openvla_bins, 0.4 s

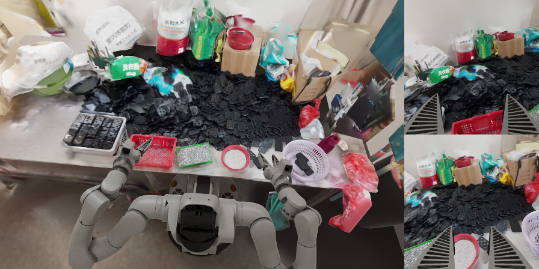R 336 112 1126, -6 -50 87, 97 18 17, 68. L -317 7 1078, 8 -60 80, 95 29 13, 119. Camera 1346, 1 -54 -84

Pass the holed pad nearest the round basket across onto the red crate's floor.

129 120 208 114 126 106 143 128 128 128 128 128 128 252
